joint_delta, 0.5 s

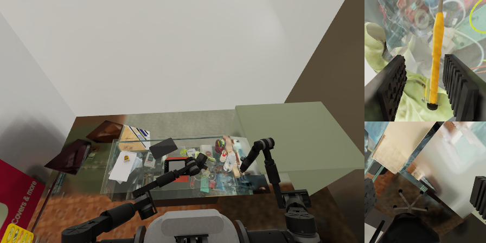R joints -65 61 85 -104 35 124 -28, 483 -430 96, 0 0 -100, 67 -75 0, 80. L joints -120 -114 155 -61 -12 66 63, 542 -145 34, 27 -41 -87, -67 56 -48, 31. Camera -43 21 1268, 64 -2 -77, -5 -100 -2

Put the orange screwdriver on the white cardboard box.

L506500501511504487501485
